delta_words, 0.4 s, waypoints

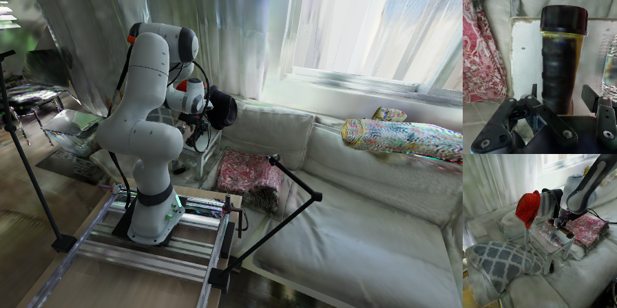R -202 817 1146, -8 99 13, -93 -12 35, 69. Camera 1135, 0 65 76, 100 0 0

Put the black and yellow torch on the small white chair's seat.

R down 1 near 2 close 40
